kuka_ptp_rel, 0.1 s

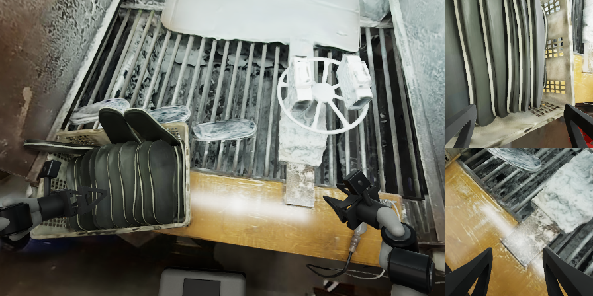R joints 7 65 32 -112 26 42 -67, 529 -407 272, 53 47 -71, 66 -75 0, 48. L joints -39 83 -41 -115 121 38 10, 488 241 272, 45 -48 -76, 1 -84 53, 84. Torso joints 685. Base. Camera 381 -135 939, 37 5 -93, 6 -100 -2

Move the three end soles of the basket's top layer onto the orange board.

R: GRIP(47.5)
L: GRIP(84.0)
SET_base({forward 4.5, left -2.3, turn_left 0.01})
